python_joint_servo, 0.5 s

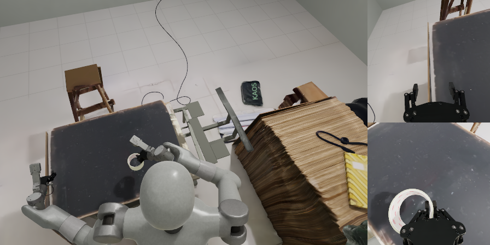R joints 47 6 -66 -96 60 61 -18, 384 208 144, 30 63 -71, 90 -43 0, 8. L joints 11 27 -62 -79 12 26 -49, 288 733 86, 72 38 -58, 32 -93 -20, 70. Camera -98 -23 1304, 52 -2 -86, -1 -100 2
right.servo_j([0.812, 0.108, -1.145, -1.676, 1.047, 1.072, -0.307])
right.gripper.move(0.008)
left.servo_j([0.191, 0.480, -1.085, -1.382, 0.206, 0.462, -0.848])
left.gripper.move(0.070)

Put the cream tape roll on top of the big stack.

right.servo_j([0.861, 0.141, -1.119, -1.720, 1.133, 1.102, -0.346])
right.gripper.move(0.000)
left.gripper.move(0.071)
